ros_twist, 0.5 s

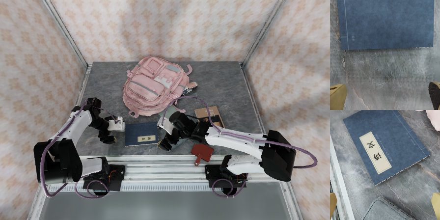R 166 5 96, 20 62 -76, 91 -40 -8, 97. L 195 262 56, 2 -34 -94, -100 -6 0, 84. Camera -114 0 849, 49 0 -87, -1 -100 0

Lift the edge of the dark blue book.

right_twist: {linear: {x: 0.028, y: 0.049, z: -0.083}, angular: {x: 0.12, y: -0.07, z: -0.06}}
right_gripper: {position: 0.097}
left_twist: {linear: {x: 0.032, y: -0.026, z: -0.026}, angular: {x: -0.03, y: -0.32, z: 0.18}}
left_gripper: {position: 0.084}
